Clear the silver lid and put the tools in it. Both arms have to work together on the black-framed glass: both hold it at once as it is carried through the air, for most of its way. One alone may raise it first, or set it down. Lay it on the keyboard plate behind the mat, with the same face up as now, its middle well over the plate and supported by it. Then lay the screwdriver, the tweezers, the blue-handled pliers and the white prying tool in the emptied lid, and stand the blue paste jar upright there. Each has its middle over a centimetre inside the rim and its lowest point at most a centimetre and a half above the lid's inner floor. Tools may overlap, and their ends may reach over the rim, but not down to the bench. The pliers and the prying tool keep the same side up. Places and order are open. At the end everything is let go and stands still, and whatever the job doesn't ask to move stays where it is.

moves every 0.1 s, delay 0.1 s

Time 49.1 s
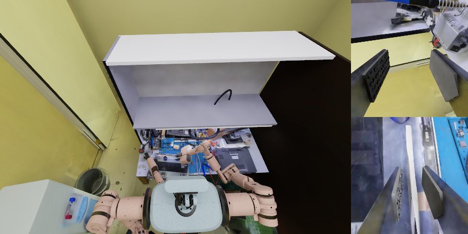C551 R496802371445583510512496599024e587763318 L432771366448528581506596471049e434777250

hold
R500494500
R500488500
R500485500
R500488500
R499487501500500500512
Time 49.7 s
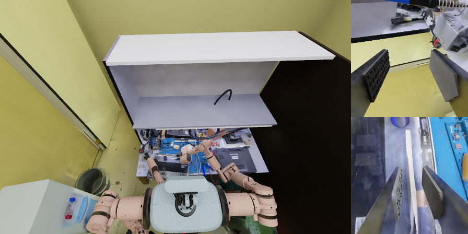C551 R496799371445583510512496599024e587762320 L432771366448528581506596471049e434777250

R500486501500500500512
R499489501e503494509
R499495500e504496506
hold
hold
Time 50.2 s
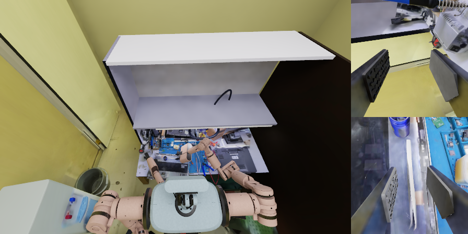C551 R496793370445583510512496599035e586760322 L432771366448528581506596471049e434777250

hold
R501500504500503500500e498501499
R504499516500511501500e494504493
R510499530500522503500e489508485
R518500539500530504500e485511478
R528503542500534504500e482512475
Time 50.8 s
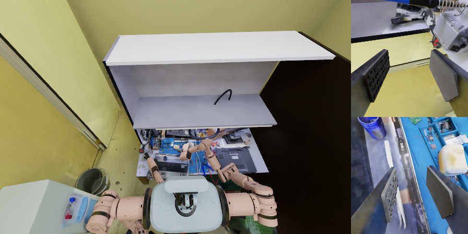C551 R499794380447582523535497594035e584763318 L432771366448528581506596471049e434777250

R538505540499536504500e482511474
R543507533499534503500e484509476
R540507523499527502500e487506480
R526505512499516501500e491503487
R510502504500506501500e496501495
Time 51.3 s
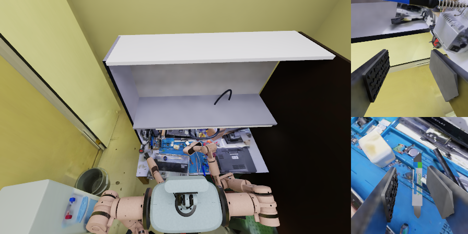C551 R518796398464580548580501560035e577767307 L432771366448528581506596471049e434777250

hold
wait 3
R501506498499500499500
R503512497
R503513496499501499500e517504503
R503514495e520503505
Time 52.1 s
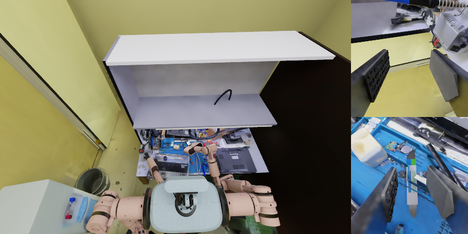C551 R520799398465580549583502556035e577768305 L432771366448528581506596471049e434777250

R504514496499499498500
R504514496
R503513496499500499500
R502511497e512501503
R501508499e514500506
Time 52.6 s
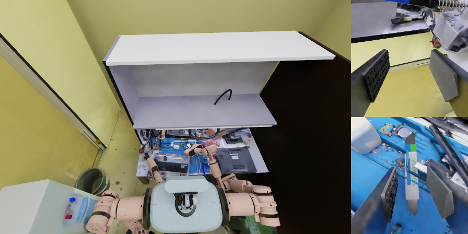C551 R521805396467582547583501556035e583770305 L432771366448528581506596471049e434777250

R502505501
R501504500
R500504500
R500504500
R500502500499500500478e506499504
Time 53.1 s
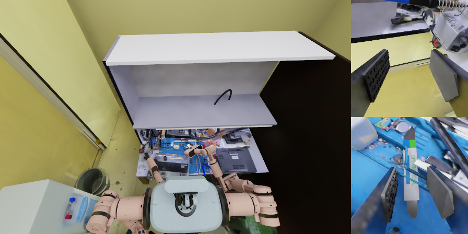C551 R521807396467581548583501556035e586770306 L432771366448528581506596471049e434777250

R500502499499500500478e506499504
R500501500500500500491
hold
hold
hold
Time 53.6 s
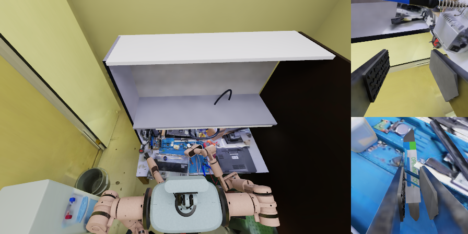C551 R521807397467581548583501556017e587770307 L432771366448528581506596471049e434777250

R501495499500500500507
R501489498
R500485499
R500485499
R500489500e507496510
R501489500e509496511
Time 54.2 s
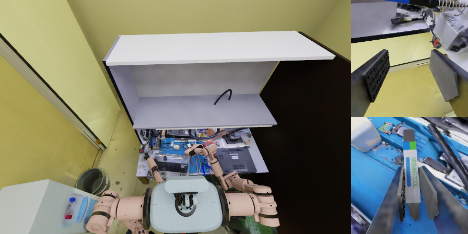C551 R522803395467582547583501556017e587769308 L432771366448528581506596471049e434777250

R503487499
R502486498
R502485498
R501489499
R500495500
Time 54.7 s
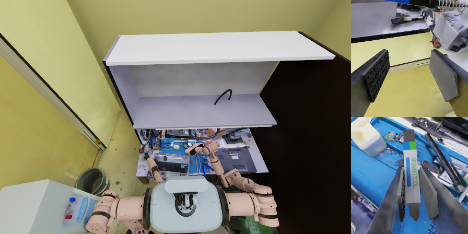C551 R523797394467582547583501556017e589768312 L432771366448528581506596471049e434777250

Re506498505
Re506498505
hold
hold
hold
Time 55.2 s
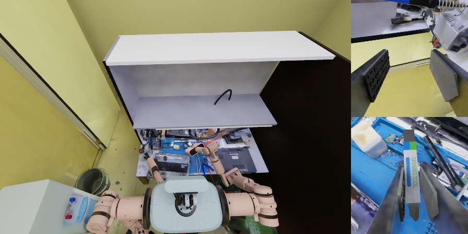C551 R523796394467582547583501556017e590767313 L432771366448528581506596471049e434777250

R480499482500491500500e500500500
R440498439500471500500e498501496
R419498402500457500500e497501494
R438498412499464500500e497501495
R475499459500484500500e498500498
R495500492
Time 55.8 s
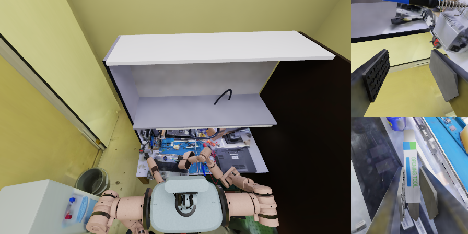C551 R497795361449582525545501589017e589768311 L432771366448528581506596471050e434777250

hold
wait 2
R500506500
R500511500
R500513499
R500512499
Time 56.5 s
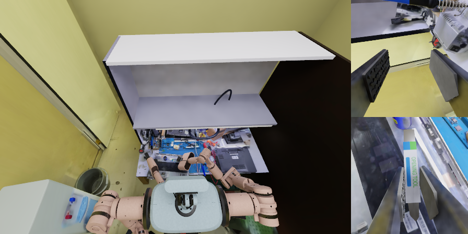C551 R497797360448582525544501590017e590768311 L432771366448528581506596471050e434777250

R500508500e509499505
R500505500e509497508
R501503501
R501503500
R501503500
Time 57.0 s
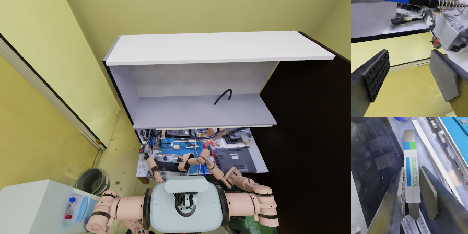C551 R497801360448582525544500590017e593768311 L432771366448528581506596471050e434777250

R500502500499500500516
R500501500499500500516e503498504
R500500500500500500506e503498504
hold
hold
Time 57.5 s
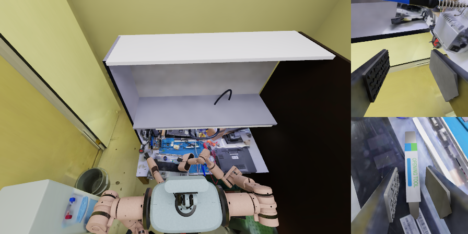C551 R497802360448582525544501590032e594768312 L432771366448528581506596471050e434777250

hold
R500493500500500500493
R500487500500500500493
R500486501
R499486501
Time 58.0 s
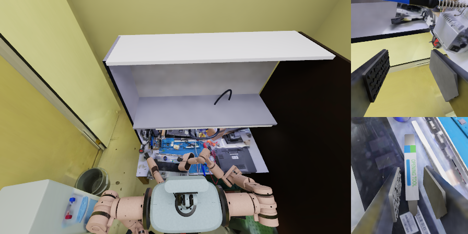C551 R497799360449582525544501590027e593767313 L432771366448528581506596471050e434777250

R499485500e503492514
R499488500e505492515
R500494501
hold
hold
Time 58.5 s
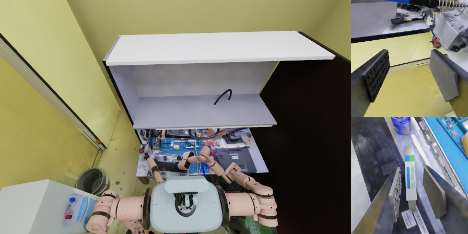C551 R497793360448582525545501590027e593764318 L432771366448528581506596471050e434777250

hold
R504500502499502499500e498500500
R515500508497508496500e494499501
R528500515494516493500e488497502
R539498516491522492500e483496503
R547496512488526491500e480495503
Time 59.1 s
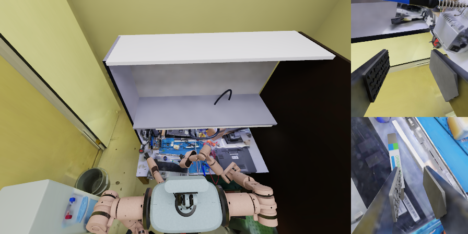C551 R506794364459587526559503581027e590763319 L432771366448528581506596471050e434777250

R550496505486528490500e478494504
R547494497486529492500e479493503
R540493490487526493500e482494502
R530494488489520495500e485494502
R516495491493512497500e490496502
